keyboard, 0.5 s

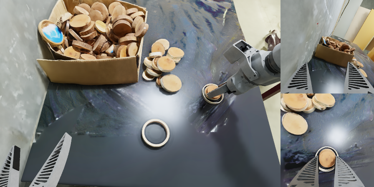R 315 559 287, -11 98 17, 82 -1 57, 52. L -192 405 63, -4 34 94, 93 -32 16, 119. Camera 592, 6 90 43, 100 -6 0

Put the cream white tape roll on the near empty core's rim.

R> a3 r13 s4 z48 L> x1
